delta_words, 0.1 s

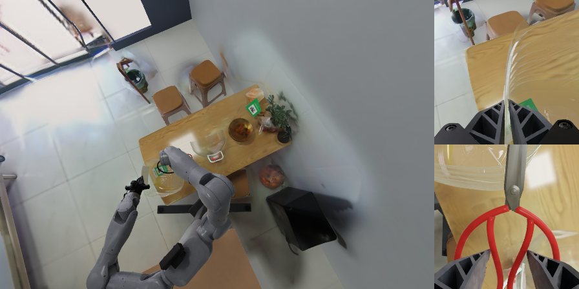R -219 1074 80, 1 100 0, -14 0 99, 31. L -485 1137 -20, -7 72 69, 100 3 7, 3. Camera 1402, 0 98 17, 100 0 0

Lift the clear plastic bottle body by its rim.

R right 0 tipaway 0 close 31 L down 11 near 1 tipaway 0 open 15
